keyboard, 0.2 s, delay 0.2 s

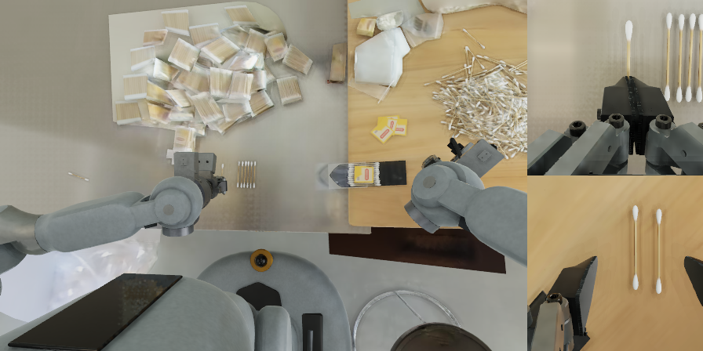R 281 800 178, 32 90 30, 66 1 -75, 61. L -259 855 199, 1 93 36, 100 0 -4, 4. Camera 850, -16 96 23, 99 17 0

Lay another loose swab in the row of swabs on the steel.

R> d1 w1 x3 L> d1 w1 x2
